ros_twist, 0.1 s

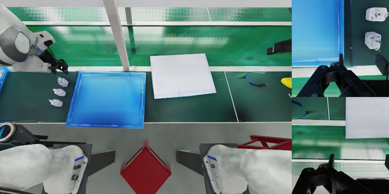R 347 -431 399, 47 1 -88, -2 100 0, 88. L 438 456 136, 0 -1 -100, 5 100 -1, 61. Camera 71 3 713, 36 -1 -93, 0 -100 0

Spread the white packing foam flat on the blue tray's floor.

right_twist: {linear: {x: 0.054, y: 0.002, z: -0.097}, angular: {x: 0.00, y: 0.23, z: 0.02}}
right_gripper: {position: 0.047}
left_twist: {linear: {x: -0.035, y: -0.297, z: -0.015}, angular: {x: 0.00, y: 0.03, z: 0.08}}
left_gripper: {position: 0.060}
